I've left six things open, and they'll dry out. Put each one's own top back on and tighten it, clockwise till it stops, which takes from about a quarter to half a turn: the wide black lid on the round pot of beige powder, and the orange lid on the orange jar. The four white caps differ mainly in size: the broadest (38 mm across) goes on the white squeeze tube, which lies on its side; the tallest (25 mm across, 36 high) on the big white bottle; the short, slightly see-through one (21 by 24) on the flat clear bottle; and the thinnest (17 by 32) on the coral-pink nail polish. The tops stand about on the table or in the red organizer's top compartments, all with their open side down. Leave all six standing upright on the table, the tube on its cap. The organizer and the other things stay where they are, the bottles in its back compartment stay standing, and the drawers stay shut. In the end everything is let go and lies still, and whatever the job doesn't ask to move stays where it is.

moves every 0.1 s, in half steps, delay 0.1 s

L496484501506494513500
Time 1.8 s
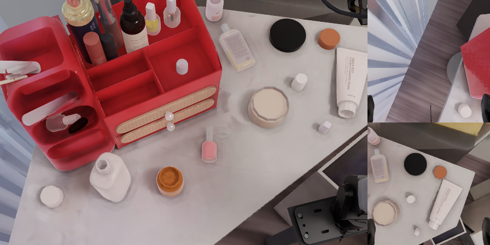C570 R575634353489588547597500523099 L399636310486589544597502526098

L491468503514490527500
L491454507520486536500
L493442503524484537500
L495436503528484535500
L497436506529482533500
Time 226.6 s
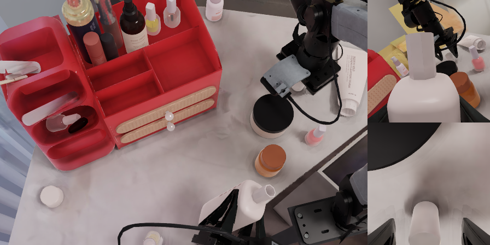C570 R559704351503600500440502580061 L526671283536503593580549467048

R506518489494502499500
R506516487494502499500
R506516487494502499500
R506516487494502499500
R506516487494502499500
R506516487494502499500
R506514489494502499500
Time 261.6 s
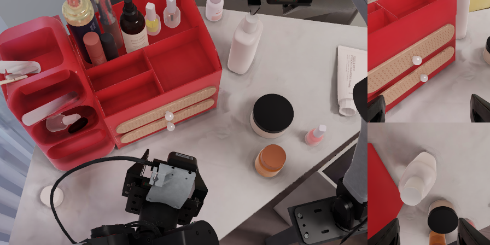C570 R539657363493600504600507502054 L493671299510542590597514482078

R569524486480506509508 L437500503477474470493
R571528488480506509500 L433506501478476474500
R562534492481506507508 L438510497480476476500
R554538493479504506508 L440518494481478482500
R550544494479504506500 L441524490482478487500
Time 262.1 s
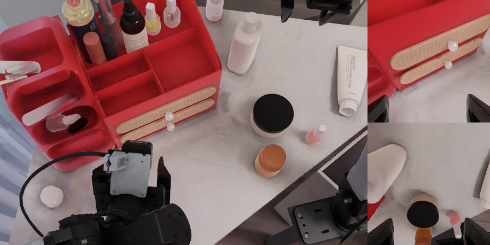C570 R554663361492599493599508492067 L480673299503555583600501495071

R549552496477504506500 L441524488482480487500
R556564493471506505508 L438524485482478485493
R560572494470506507508 L434522483480476484493
R563574490470506507500 L435524479480474484500
R542554493478502508500 L454516486486480487500
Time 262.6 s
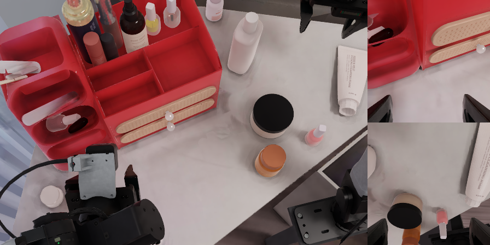C570 R567674360491597478599505484076 L466679295496568573599495510065

R544548491479502506508 L458516485486480489500
R553548489479504506508 L452518484483478491500
R570558484475508504505 L445522480481476491500
R557550485477506504500 L458516485487480492500
R558548482477506504500 L462516485485480493500
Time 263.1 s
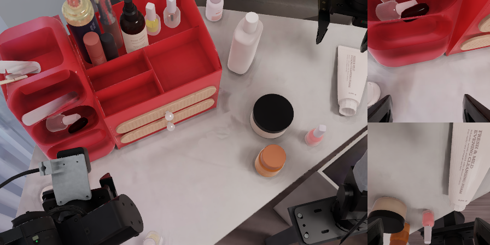C570 R578682358488594468597504477084 L457683291491576564597491524065

R565548479477506502500 L458518485483478495500
R576552470475506502500 L454518482483476495500
R564544472477504502500 L464514486487480496500
R533526487487500502500 L462514483481474495500
R510510500495500503500 L456516482477470494500
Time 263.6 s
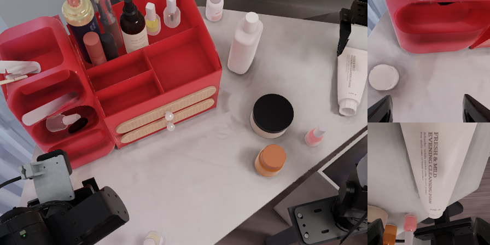C570 R588688355487591459596501472084 L451687288486583554593492536065

R502504500 L466510486481476495500
R502504500 L475506490481474493500
R502504500 L475504492477472492500
R502504500 L482498497483478493500
R502504502 L491488505484480489500
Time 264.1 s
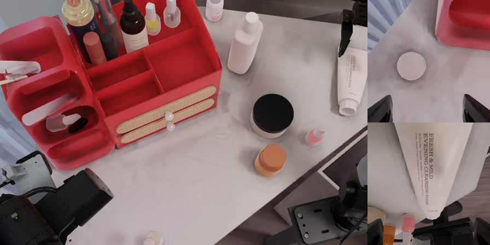C570 R589688355488590459596500472084 L443692285479591535583498556065

R502504502 L492482509484478489500
R502504502 L496482510487484492500
L498484510487490492500
L494486511487490492500
L491486515485488491500
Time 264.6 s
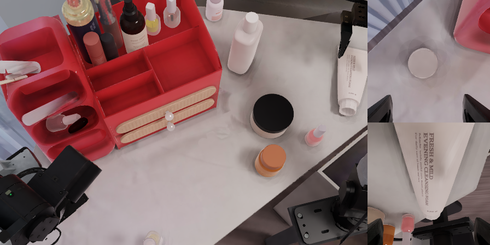C570 R589689355487590458596501472084 L440692285480596522574500567065

L492488511492494497500
L494488509500498500500
L497486508
L495486507
L495486507
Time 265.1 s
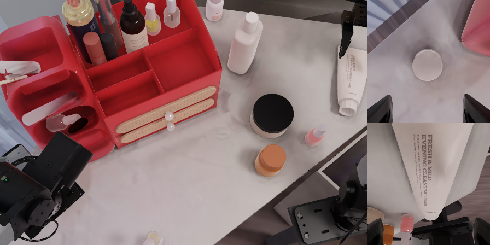C570 R589689355487590458596501472084 L440692285481597517572502569065

L495486507
L495486507
L495486507
L497486508
L498486510
L498490510
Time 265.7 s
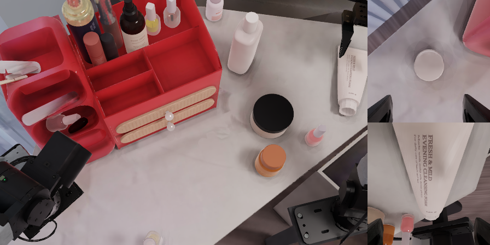C570 R589689355487590458596501472084 L439692285481597517572502570065

L499492508
L499492508
L499492508
L499492508
L499492508
L499492508
L499492506
L499494504
